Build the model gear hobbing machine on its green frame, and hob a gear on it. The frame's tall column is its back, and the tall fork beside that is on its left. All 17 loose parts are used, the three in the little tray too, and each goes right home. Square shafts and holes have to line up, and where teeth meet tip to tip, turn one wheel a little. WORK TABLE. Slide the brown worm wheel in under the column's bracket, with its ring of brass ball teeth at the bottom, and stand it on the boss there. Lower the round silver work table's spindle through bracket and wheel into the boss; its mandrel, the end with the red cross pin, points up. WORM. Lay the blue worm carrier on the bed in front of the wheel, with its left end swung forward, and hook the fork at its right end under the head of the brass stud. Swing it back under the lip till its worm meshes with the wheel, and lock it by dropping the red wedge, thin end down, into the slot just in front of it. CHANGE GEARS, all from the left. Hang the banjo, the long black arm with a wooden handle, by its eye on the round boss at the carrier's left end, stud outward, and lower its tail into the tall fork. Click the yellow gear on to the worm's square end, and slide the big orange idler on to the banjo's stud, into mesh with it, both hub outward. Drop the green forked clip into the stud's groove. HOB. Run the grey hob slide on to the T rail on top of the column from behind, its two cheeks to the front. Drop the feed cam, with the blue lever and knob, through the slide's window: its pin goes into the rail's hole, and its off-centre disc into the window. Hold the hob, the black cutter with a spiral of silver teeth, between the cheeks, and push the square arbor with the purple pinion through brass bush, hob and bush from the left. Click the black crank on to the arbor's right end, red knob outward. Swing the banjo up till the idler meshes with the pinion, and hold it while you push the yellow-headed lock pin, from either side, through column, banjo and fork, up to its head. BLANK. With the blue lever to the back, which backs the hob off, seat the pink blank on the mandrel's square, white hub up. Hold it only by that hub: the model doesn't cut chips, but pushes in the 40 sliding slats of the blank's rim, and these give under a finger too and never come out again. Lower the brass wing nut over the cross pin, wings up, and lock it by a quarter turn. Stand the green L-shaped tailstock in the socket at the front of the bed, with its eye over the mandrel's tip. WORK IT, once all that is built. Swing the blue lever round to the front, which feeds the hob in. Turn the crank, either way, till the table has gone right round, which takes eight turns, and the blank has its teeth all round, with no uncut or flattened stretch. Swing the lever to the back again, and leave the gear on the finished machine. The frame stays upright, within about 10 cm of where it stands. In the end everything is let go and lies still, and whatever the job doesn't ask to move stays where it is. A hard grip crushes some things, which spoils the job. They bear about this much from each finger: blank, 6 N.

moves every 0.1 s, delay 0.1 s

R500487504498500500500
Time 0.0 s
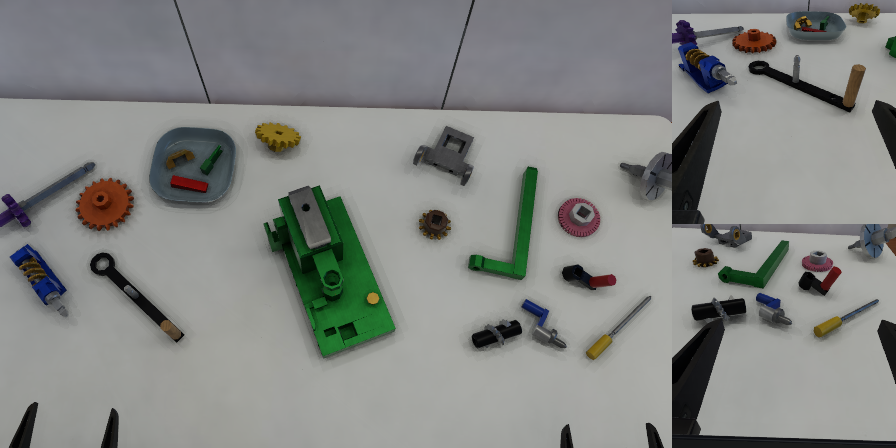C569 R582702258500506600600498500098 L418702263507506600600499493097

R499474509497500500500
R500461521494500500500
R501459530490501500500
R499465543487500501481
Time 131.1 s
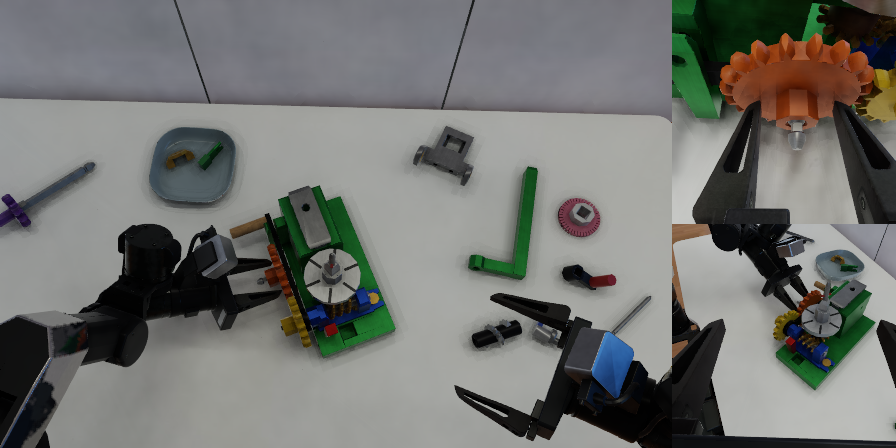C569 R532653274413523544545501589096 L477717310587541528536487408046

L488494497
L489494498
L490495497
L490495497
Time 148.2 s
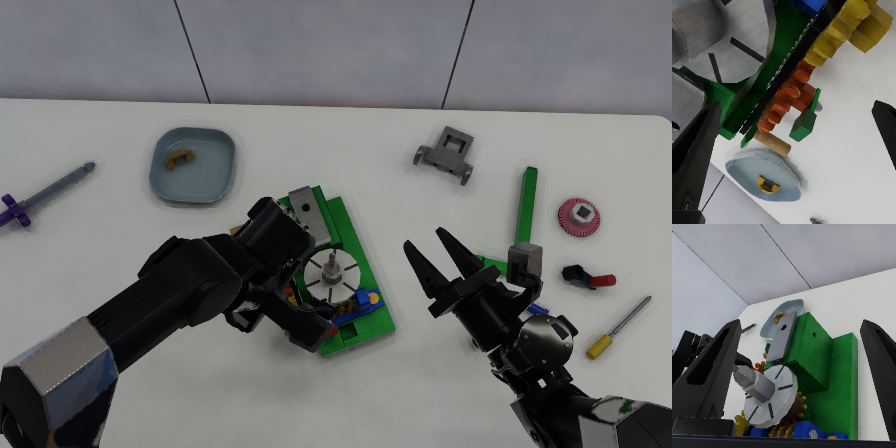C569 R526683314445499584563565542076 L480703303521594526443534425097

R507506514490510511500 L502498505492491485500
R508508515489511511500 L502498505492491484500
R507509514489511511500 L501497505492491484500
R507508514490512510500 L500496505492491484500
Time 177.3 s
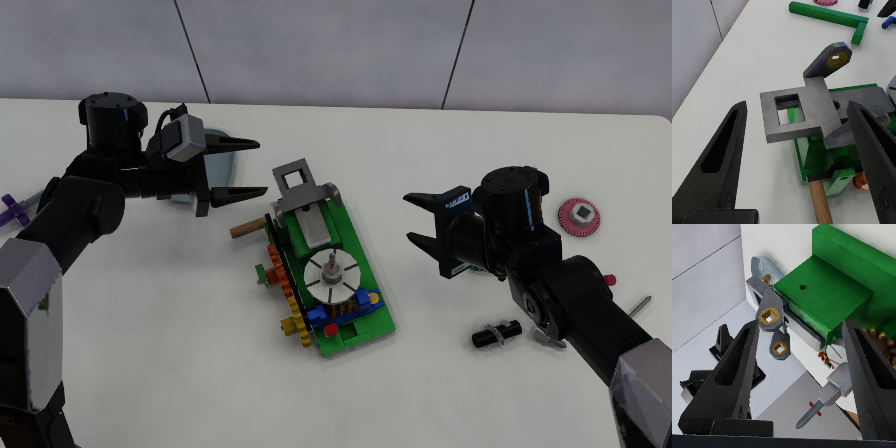C569 R524692323442562552514571431053 L475687340594527520521500402058

R534506494490512497500 L511512521500506500460
R527505495493510497500 L509508517501504500464
R527504494493510498500 L508513514499504501480
R531507491491512497500 L508513514500506501500
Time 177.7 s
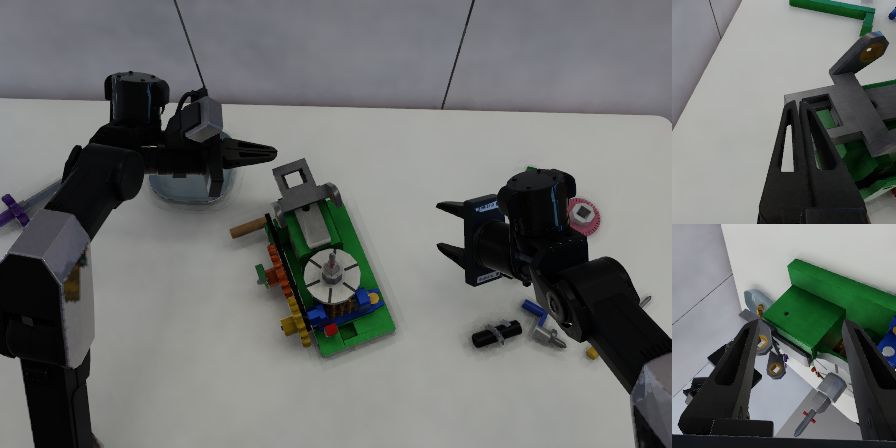C569 R534694321451570552507563422053 L478692347595528514514500401002

R526506493493510497500 L507509512501504500500
R526506491493510498500 L505517507
R530508487490512497500 L504519503500502500500
R525506490492510497500 L503515501
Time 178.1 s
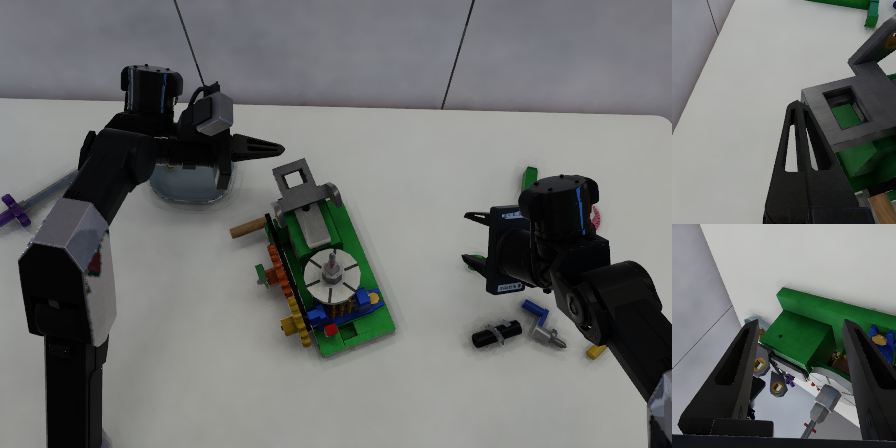C569 R544697317460577549498553415053 L480697351596528510510501400000

R524505490493510498500 L502509500
R529508486491512497500 L501502499
R523505488493510497500 L501497499
R524505487493510498500 L501498499
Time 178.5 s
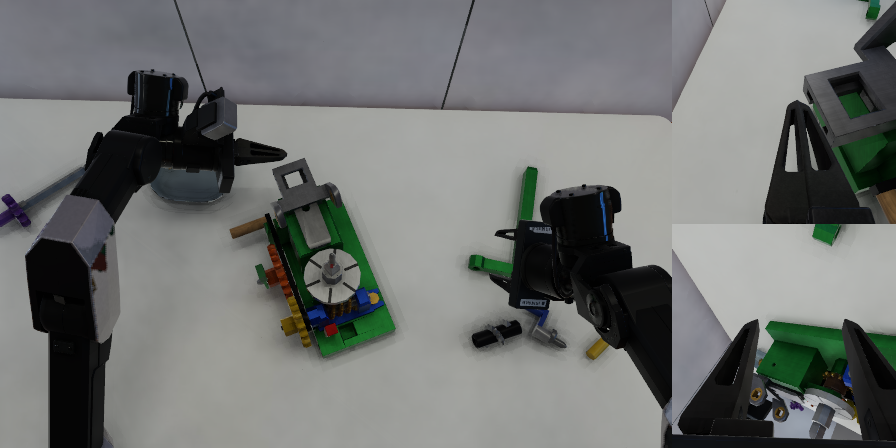C569 R553700312470584544488543410053 L480700351596528509509500400000

R527507482490512497500
R523506485492510497500
R522505485493510497500
R525507479491513497500
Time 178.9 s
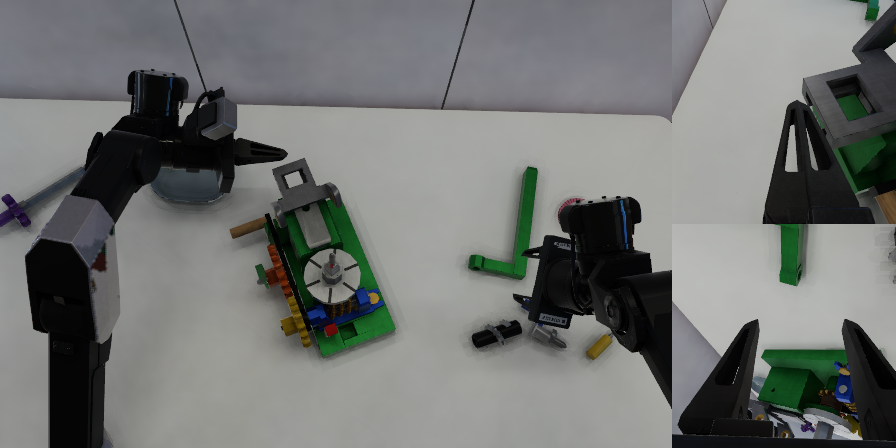C569 R562703306478590538478533408053 L480700351596528508509500400000

R520506483493510498500
R520505482493510498500
R523506477491512497500
R519505481492510497500
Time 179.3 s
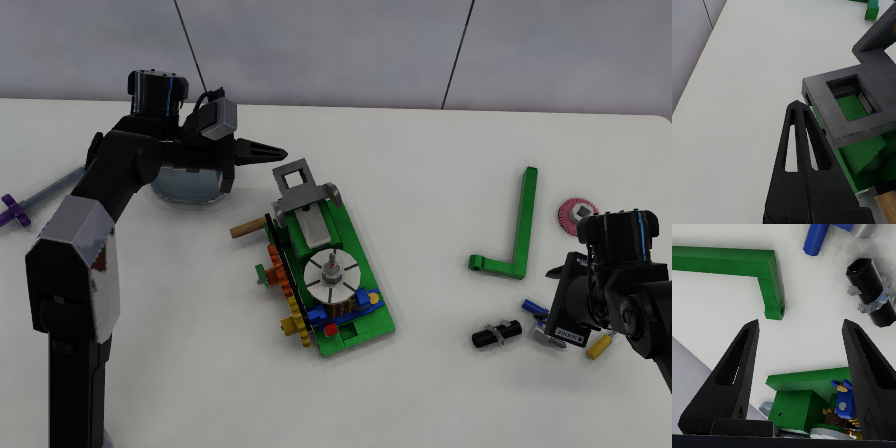C569 R569705299486594530465523409053 L480700351596528508508501400000

R516505484494508497500
R514506484494508498500
R513507483494508498500
R512505487495506498500
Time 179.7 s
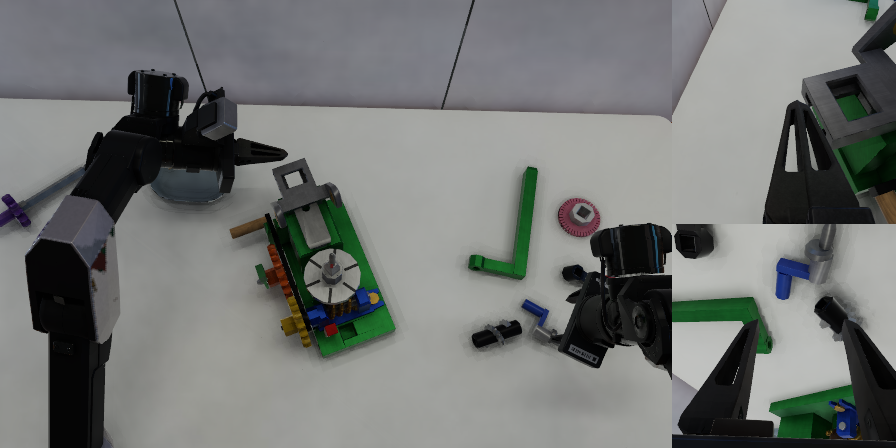C569 R575708292491597522456516412053 L480700351596528508508501400000

R508503491497504499500
R506504494498504499500
R505506495498503499500
R504507495498502499500
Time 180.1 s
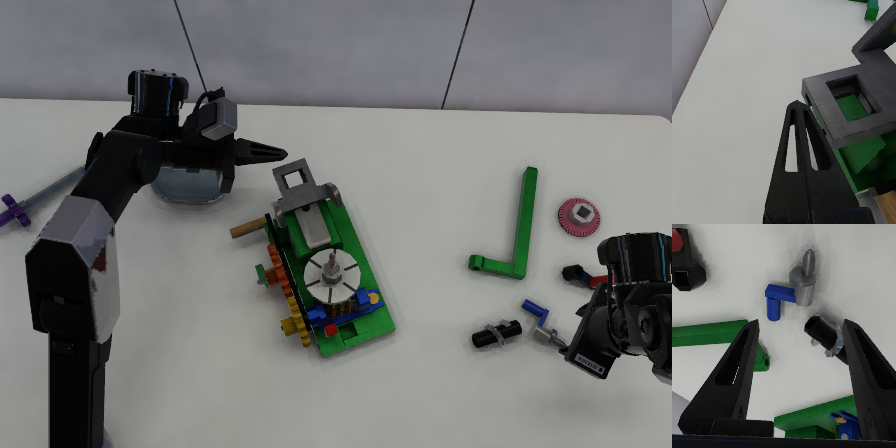C569 R578709288493598518452512413053 L480700351596528508508501400000

R504506495498502499500
R504506496499503499500
R504506497499503499500
R503504497
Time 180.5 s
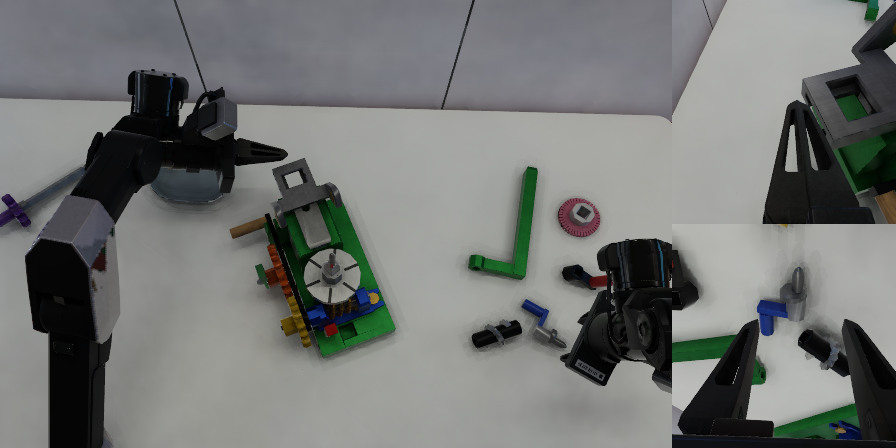C569 R579712286494599515449510414053 L480700351596528508508501400000

R502501499
hold
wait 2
L501501499
L503502497
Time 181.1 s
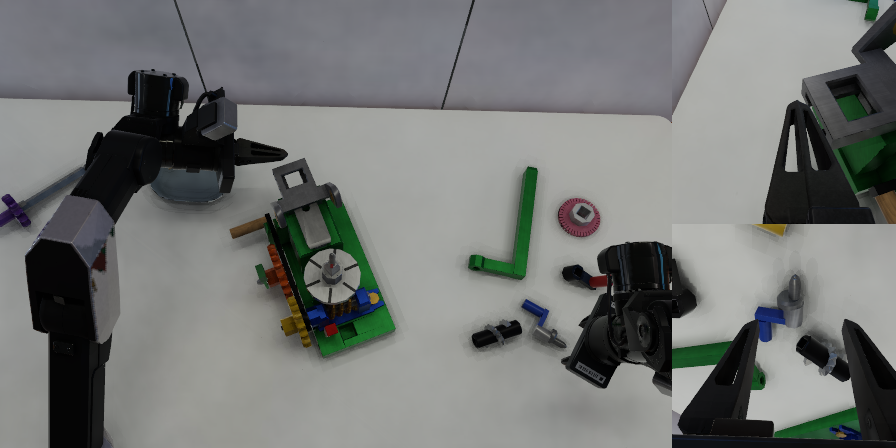C569 R579713285495599515449510415053 L480700351596528508508501400000

L504502494
L504501493
L503500492
L504500491
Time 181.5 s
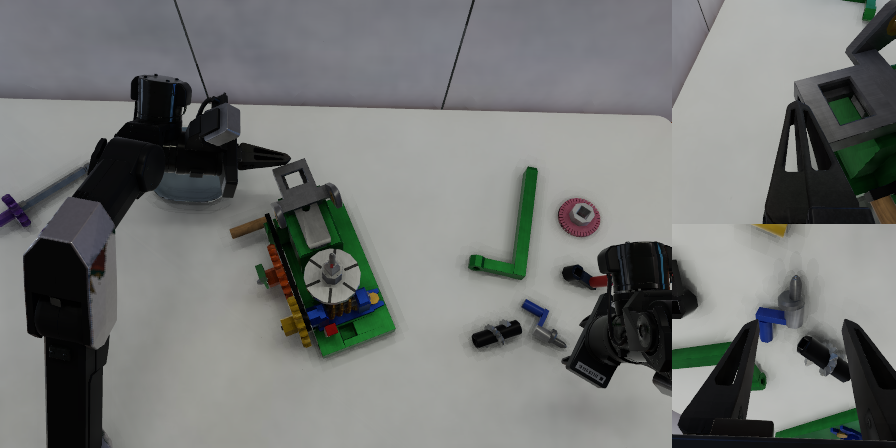C569 R579713285495599515449510415053 L482700349596528509508502400000

L505500488
L506501487
L506501487
L506501488
